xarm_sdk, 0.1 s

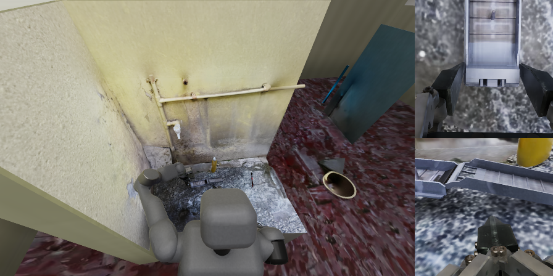R 571 -11 11, 84 40 -37, 43 -90 0, 0. L 557 195 63, 7 -24 -97, -97 -25 0, 56. Camera -127 62 1368, 70 -2 -72, -1 -100 1
right.set_servo_cartesian([571.4, -11.3, 10.8, -179.3, -68.2, 24.6])
right.set_gripper_position(0)
left.set_servo_cartesian([557.2, 194.8, 62.8, -179.9, -14.7, -75.3])
left.set_gripper_position(540)

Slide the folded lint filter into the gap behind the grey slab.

right.set_servo_cartesian([598.0, -8.3, 16.8, -179.5, -68.4, 24.5])
left.set_servo_cartesian([557.4, 194.9, 62.9, -179.8, -14.7, -75.3])
left.set_gripper_position(150)
